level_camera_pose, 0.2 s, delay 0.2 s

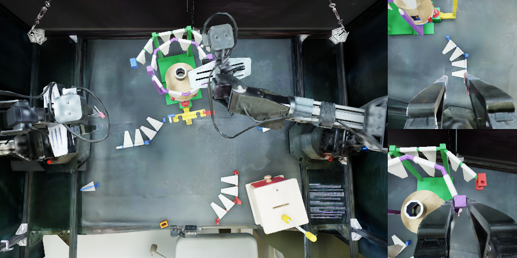R 56 590 244, -18 71 69, 97 3 23, 14. L -231 558 71, 52 85 10, 21 -2 -98, 21. Camera 857, 2 100 9, 100 -2 0
R514647311482571569597503523014 L442640268552585510521498402021

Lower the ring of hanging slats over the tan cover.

R514651311483571568597501523000 L442640268552585509521498402022
